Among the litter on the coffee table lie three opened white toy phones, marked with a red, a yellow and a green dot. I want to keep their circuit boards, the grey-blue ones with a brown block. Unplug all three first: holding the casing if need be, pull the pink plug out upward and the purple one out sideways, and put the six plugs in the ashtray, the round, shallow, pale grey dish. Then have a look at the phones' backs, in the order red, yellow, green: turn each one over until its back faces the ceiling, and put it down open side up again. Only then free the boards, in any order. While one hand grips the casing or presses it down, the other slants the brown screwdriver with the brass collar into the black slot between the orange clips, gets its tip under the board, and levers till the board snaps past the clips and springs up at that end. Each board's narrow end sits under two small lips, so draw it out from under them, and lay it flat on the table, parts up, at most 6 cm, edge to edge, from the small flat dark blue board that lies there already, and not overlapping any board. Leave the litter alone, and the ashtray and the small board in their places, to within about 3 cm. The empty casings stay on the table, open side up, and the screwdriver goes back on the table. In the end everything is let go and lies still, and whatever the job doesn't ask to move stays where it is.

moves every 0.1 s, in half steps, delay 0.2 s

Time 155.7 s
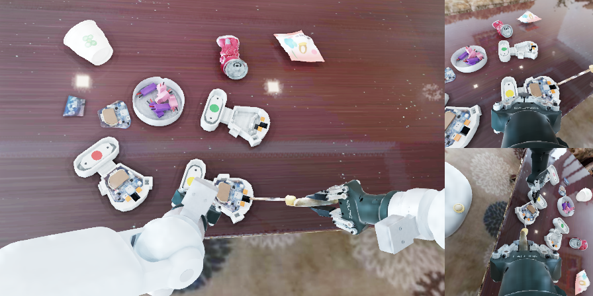C563 R584698314457583535468450580020e690606250 L540714325527574561592497461000e438624251

R485524506 L496506499
R495524503503500510490 L496506499
R504526501505500521490 L496506499
R516528498504502525490 L496506497
R517526496504502525490 L496506497
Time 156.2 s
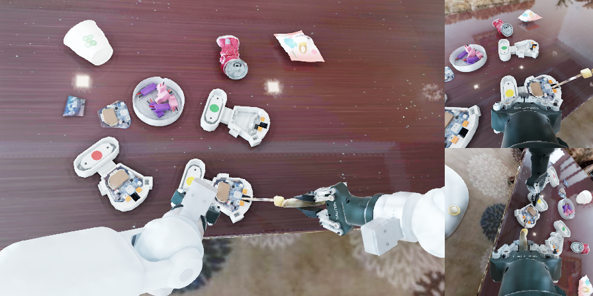C563 R581703315450579537472445579020e689608250 L540716325527574561592498461000e438625251

R514524498505502523490 L496506497
R514524498503500521490 L496506497
R512522500503500519490 L496506497
R512522500503502519490 L496506497
R510524499503502519490 L496504497
